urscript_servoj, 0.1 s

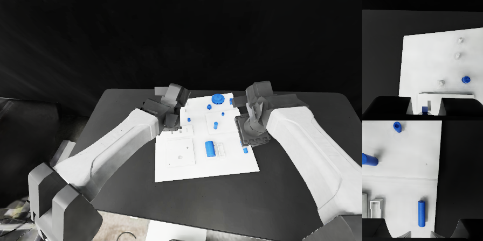R joints 9 124 107 -58 -1 -5, 433 -184 66, 26 5 -97, 25 -97 2, 30. L joints -23 125 108 -44 -26 -24, 485 112 75, 56 25 -79, 19 -97 -17, 6. Camera 188 -39 598, 53 17 -83, 13 -98 -12
servoj([0.1535, 2.1559, 1.8654, -1.0192, -0.0105, -0.0927]) # right
rq_move(151) # right
servoj([-0.3969, 2.1898, 1.8816, -0.7711, -0.4590, -0.4158]) # left
rq_move(233) # left

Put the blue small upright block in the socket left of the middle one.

servoj([0.1443, 2.1678, 1.8505, -0.9868, -0.0318, -0.1127]) # right
rq_move(152) # right
servoj([-0.4006, 2.2361, 1.8845, -0.7367, -0.4718, -0.4331]) # left
rq_move(255) # left
